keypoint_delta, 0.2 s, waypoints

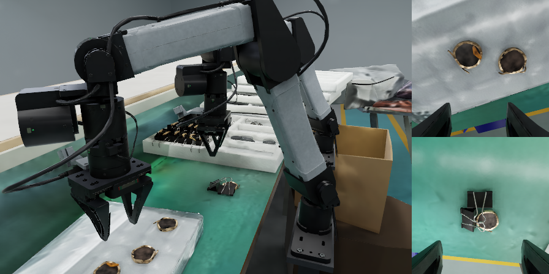R 23 291 786, 0 100 -3, 24 3 97, 70. L -137 280 421, 1 100 0, 65 -1 76, 51. Camera 411, 0 32 95, 100 1 0

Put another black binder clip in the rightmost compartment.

R498518494505504505506497514 L500500500497500496503500503
